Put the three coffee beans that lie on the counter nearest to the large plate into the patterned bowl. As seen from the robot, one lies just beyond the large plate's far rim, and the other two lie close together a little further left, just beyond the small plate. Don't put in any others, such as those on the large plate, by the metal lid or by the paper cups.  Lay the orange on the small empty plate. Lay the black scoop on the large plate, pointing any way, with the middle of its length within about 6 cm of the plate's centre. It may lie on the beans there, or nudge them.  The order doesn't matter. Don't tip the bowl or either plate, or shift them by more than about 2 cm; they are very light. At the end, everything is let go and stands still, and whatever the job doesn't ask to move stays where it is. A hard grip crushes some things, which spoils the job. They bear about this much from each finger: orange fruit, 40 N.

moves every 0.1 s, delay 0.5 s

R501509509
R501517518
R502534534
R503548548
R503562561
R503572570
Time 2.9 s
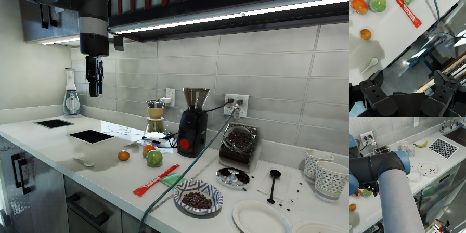C512 R446511380498600501527501404085

R503578576
R502581579499500500500
R502583579
R502584578
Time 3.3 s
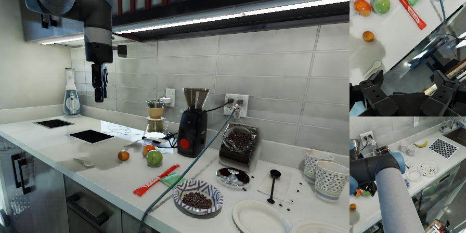C512 R447517387499600501527502404085

R502581573
R502577567499500499500
R502569557
R501562548
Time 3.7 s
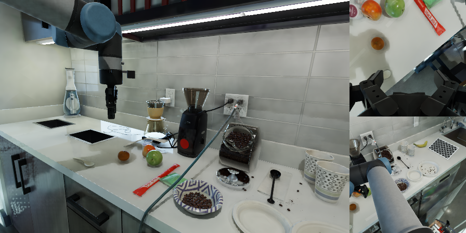C512 R449534405499600501527502404085

R501551537
R500542528
R500529518
R500518510
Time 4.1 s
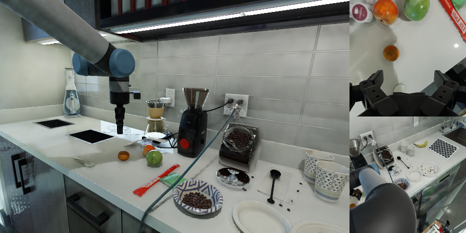C512 R450553423499600501527501404085

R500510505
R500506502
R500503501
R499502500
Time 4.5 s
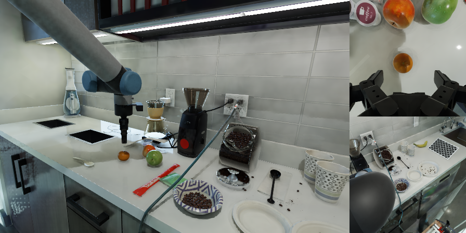C512 R450566433500600500527500404085

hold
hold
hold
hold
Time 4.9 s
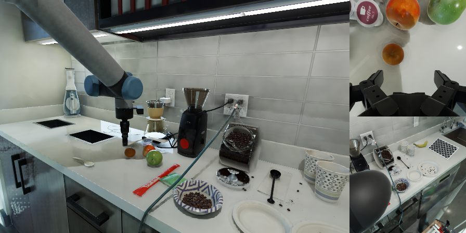C512 R450569435500600500527500404085

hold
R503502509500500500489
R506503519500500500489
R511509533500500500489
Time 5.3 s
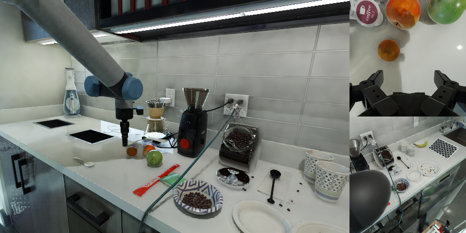C512 R450569435500600500527500404085

R515513545
R514525541
R511536533
R507541521
R504542512
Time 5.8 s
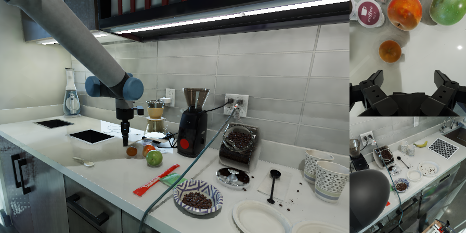C512 R451570437500600500527500404081

R502537506
R501531503
R500522501
R500514500
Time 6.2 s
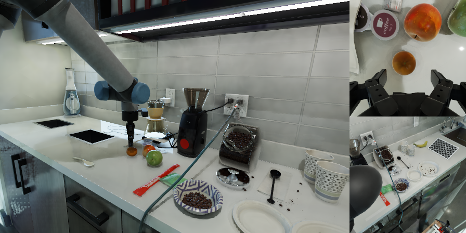C512 R454575446500600500527500404074

R500508500
R500504499
R500502499500500500471
R499501499500500500471
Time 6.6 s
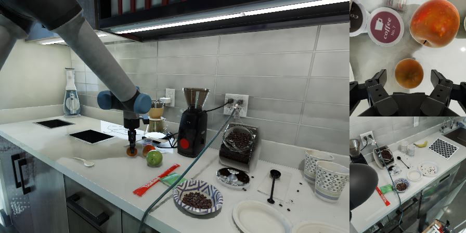C512 R455584448500600500527500404074

R500500499500500500471
hold
R500499500500500500483
hold
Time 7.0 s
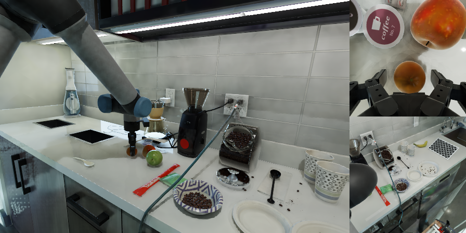C512 R455587449500600500527500404074

hold
hold
hold
hold
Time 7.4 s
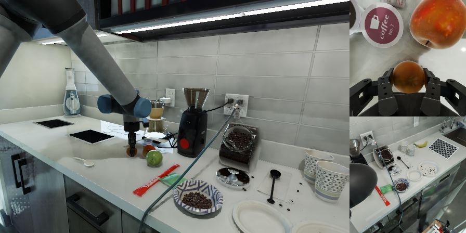C512 R455587448500600500527500404046

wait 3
R501490500
R501481500
R502468499
R504457498
R505454497
R507454496
R507460496
R507466496
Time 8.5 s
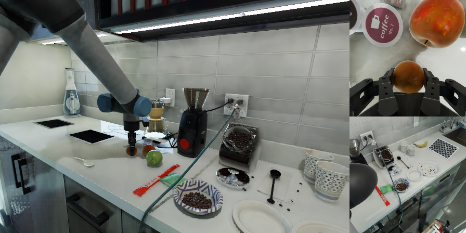C512 R455585448500600500527500404045

R505477497
R504485498
R503491499
R502495500
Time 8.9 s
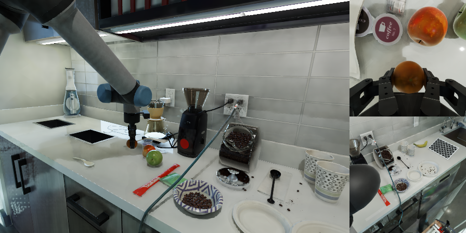C512 R456575447500600500527500404045

R502497500
R502499500
R501500500
hold
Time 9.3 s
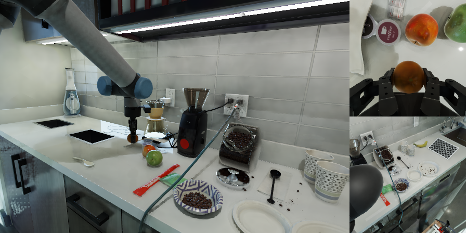C512 R457569446500600500527500404045

hold
hold
R506491495
R512482490
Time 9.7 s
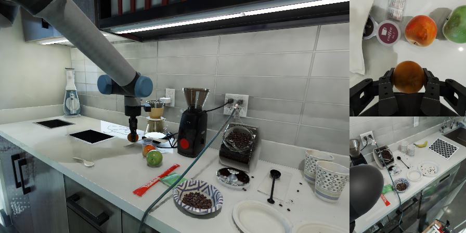C512 R457568446500600500527500404045

R525467478
R536455468500499500500
R550450455500496500500
R561449446500494500500
R570457437500491500500
R576466432500488500500
R580477428500485500500
R581487426499483500500
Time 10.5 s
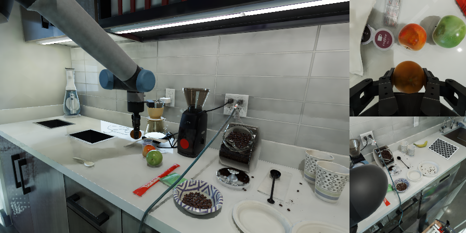C512 R463561442500600500527500404045

R582494424499481501500
R582498424499480501500
R582500423499478501500
R583500423500477500500
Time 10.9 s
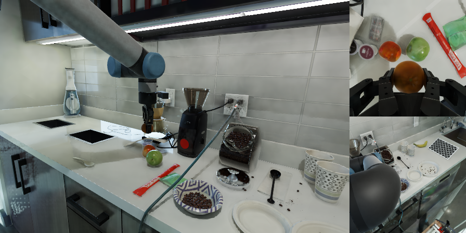C512 R479550428500600501534500406045

R584501424500477500500
R584502424500476500500
R584502424500477501500
R584502424500477501500
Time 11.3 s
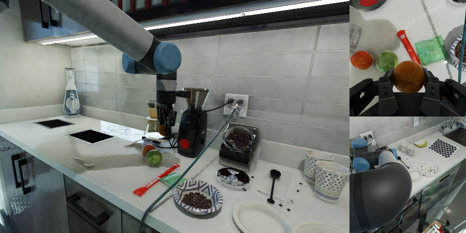C512 R499548410500600500548500412045

R584504424499479501500
R584506424499480501500
R583514426499482501500
R581522427500484501500
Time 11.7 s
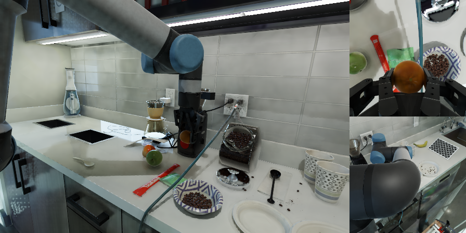C512 R520547392501600500564500423045

R572534435500487501500
R564543442500490501500
R550549454500493501500
R539551464500496500500
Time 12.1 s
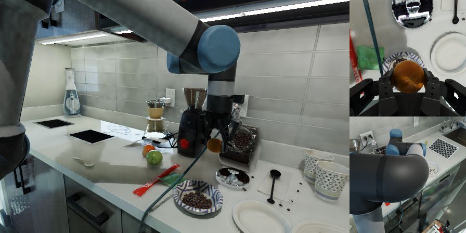C512 R540547374501600500577500436045

R528546475
R520540482
R512529489
R507520494
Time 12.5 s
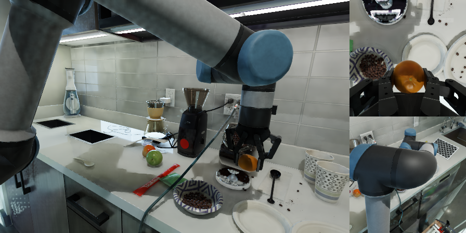C512 R558554358500600500584500445045

R504512497
R501508499
R500506500
R500504500
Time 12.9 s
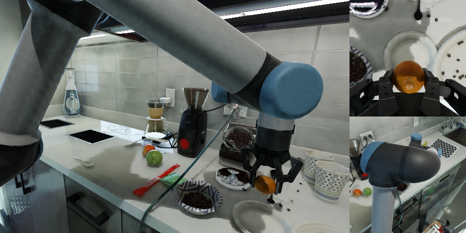C512 R566564350501600500585500448045

R500503500
hold
hold
hold
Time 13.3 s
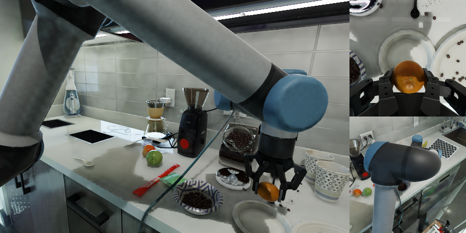C512 R567567349501600500585500448045

hold
hold
hold
hold
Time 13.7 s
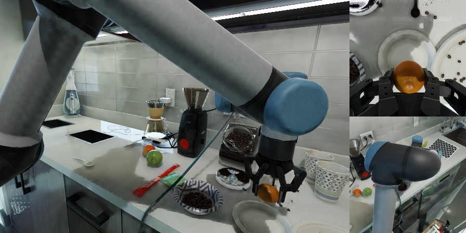C512 R567568349500600500585500448045

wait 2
R500509501
R500519502
R500531502
R499541503
R498543503
R498543503
R498537502
R498531502
R498522502
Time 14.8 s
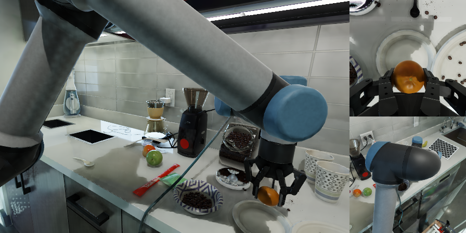C512 R568571349501600500585500448045

R497515502
R497510502500500501518
R497507501500500501518
R497506501500500501518
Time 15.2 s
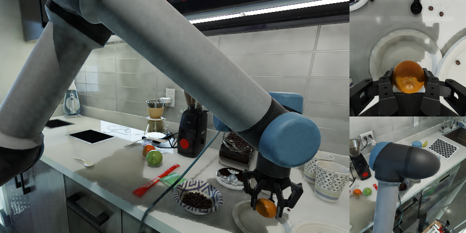C512 R568581350501600500585499448045

R497505501500500501518
R498504501500500501506
R498503501
R499502501
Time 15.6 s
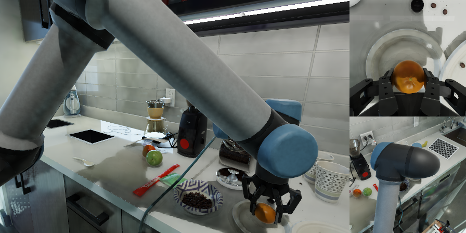C512 R568584350501600500585500448045

hold
hold
hold
hold
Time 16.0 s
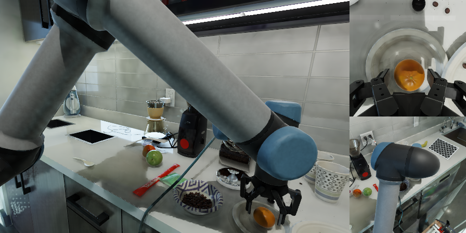C512 R567585350500600500585500448063

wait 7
R501487500
R501475500
R510459512
R520446524
R535452546
R548461563
R557475576500501499467
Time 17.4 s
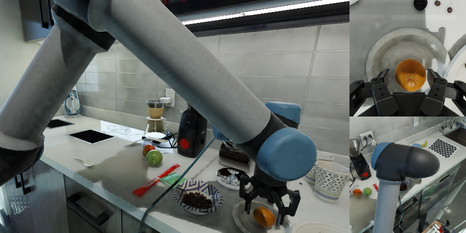C512 R567585350499600500585501448063

R562486583500502499467
R561494582500502500467
R558499579500503500490
R550504569500502500480
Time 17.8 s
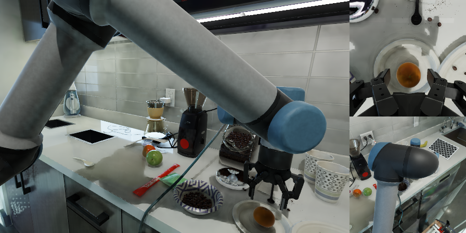C512 R571575355499600500585501448063

R543509560500502500495
R532514545
R522519532
R513517519
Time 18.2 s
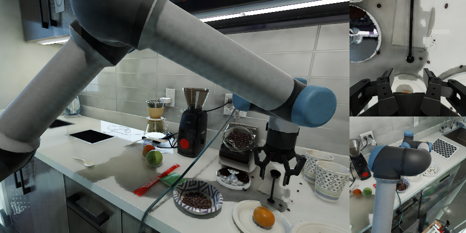C512 R586570374500600500585500447042

R507513511
R503508506
R501505503
R501503502
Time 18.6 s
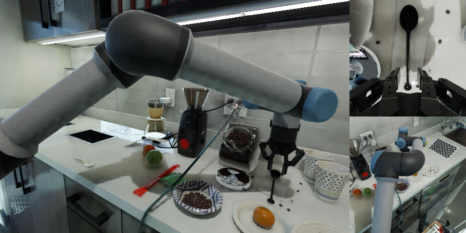C512 R597572388500600500584500445030

R500502501
hold
hold
hold
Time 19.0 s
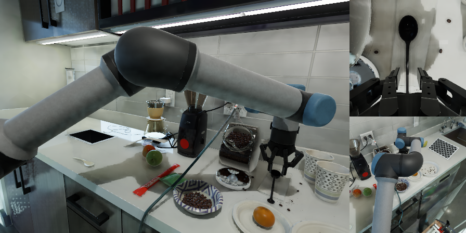C512 R600575392500600500584500445030

hold
hold
R502509504
R504519508500501500500
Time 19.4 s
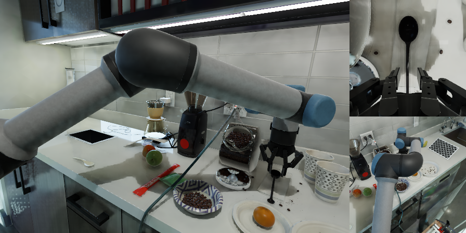C512 R600575392500600500584500445030

R505528510
R506533510
R504531507
R503528504
R502519502
R501512501
R500507501
R500505500
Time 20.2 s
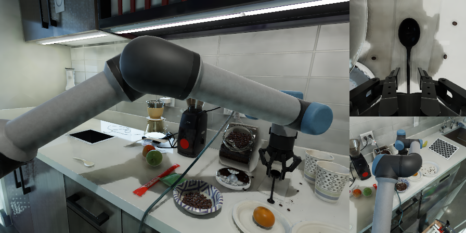C512 R601581394500600500583500444030

R500503500
R500503500
R500502500500500500470
R500501500500500500470
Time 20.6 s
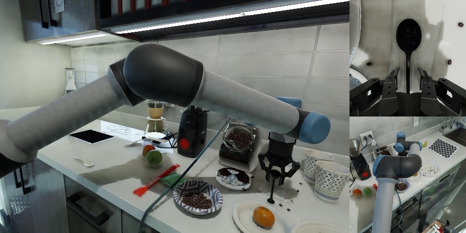C512 R601586395500600500583500444030

R500500500500500500470
R499500500
R499500500500500500483
R499500500500500500494
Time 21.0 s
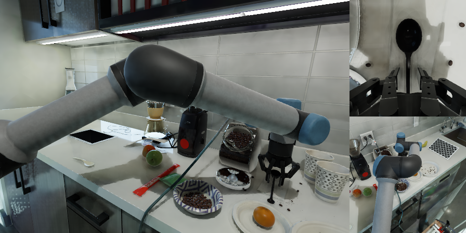C512 R601587395500600500583500444030

R499499500500500500494
R499499500500500500494
hold
hold
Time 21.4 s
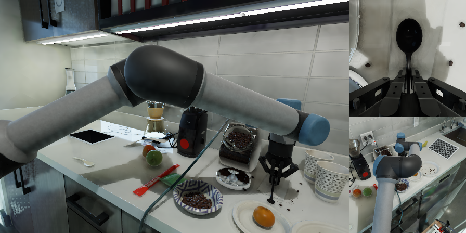C512 R601587395500600500583500444006

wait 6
R499487499
R499474499
R500458483500502501494
R503443468
R505447442500508500494
R507457420500513499494
R508470403500521499494
R508481393500526499494
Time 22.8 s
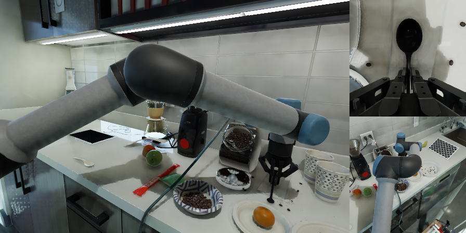C512 R601586395500600500583500444007

R508487388500531499494
R508490386500534499494
R507492390500534499494
R507493394500533499494
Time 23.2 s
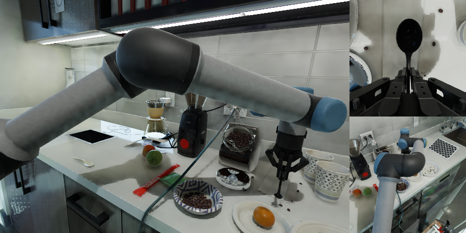C512 R602576383499600500580501440007

R506499406500527499494
R506505416500521499494
R505514435500514499494
R504522450500508499494
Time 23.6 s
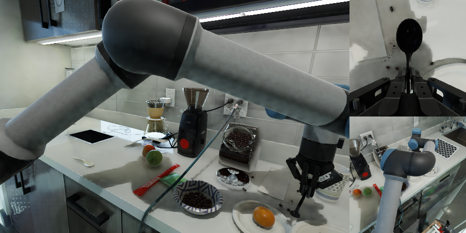C512 R603573358499600500563501422007

R503524468500505499494
R502525480
R501519489
R501512494
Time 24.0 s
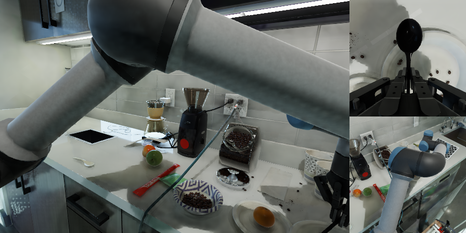C512 R604575334499600500543501410007

R501506496
R500503497
R500501498
hold
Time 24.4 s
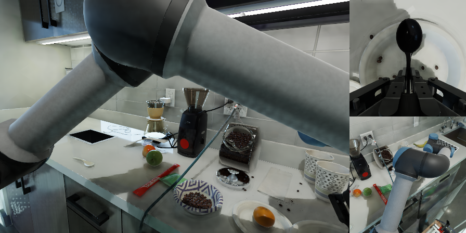C512 R605580325500600500538500408007

hold
hold
hold
hold
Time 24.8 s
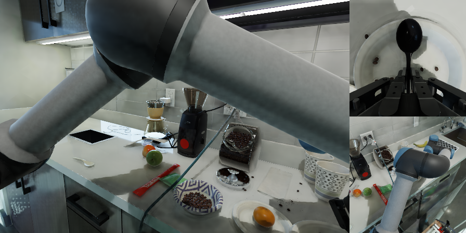C512 R605582325500600500538500407007

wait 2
R500499500500500500520
R500499500500500500520
R500499500500500500520
R500499500500500500520
R500499500500500500511
hold
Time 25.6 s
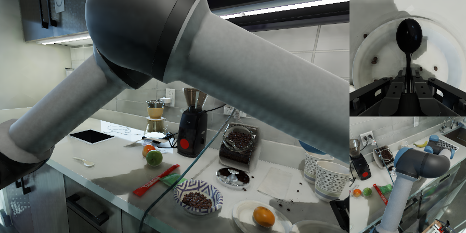C512 R605583324500600500538500407007

hold
hold
hold
hold
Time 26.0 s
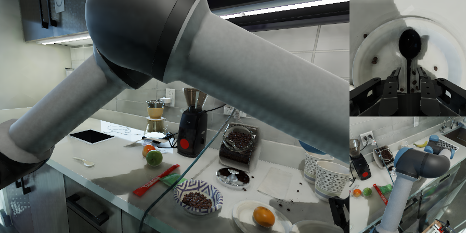C512 R605583324500600500538500407026

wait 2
R500487502
R500476504
R497469515500495500500
R494466525500490500500
R491471537500479500500
R489477545500469500500
R487484551500457500490
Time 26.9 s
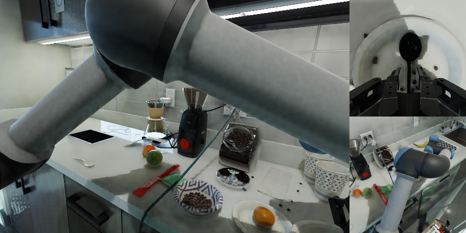C512 R605582324500600500537501407026

R486490554500448500490
R485495555500442500490
R484498556500438500490
R484501556500439500500
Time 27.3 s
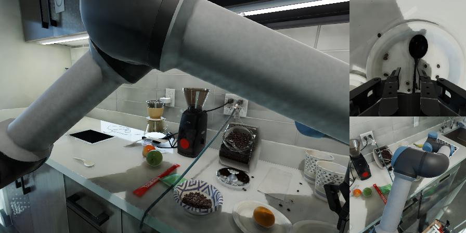C512 R604575329500600500545501410026

R484504556500441499500
R485511553500450499500
R486517549500458499500
R489522537500471500500
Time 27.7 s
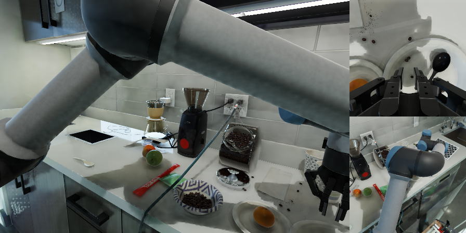C512 R601572341499600500576501435017

R492526526500482500500
R495523516500490500500
R496518509500495500500
R497513505
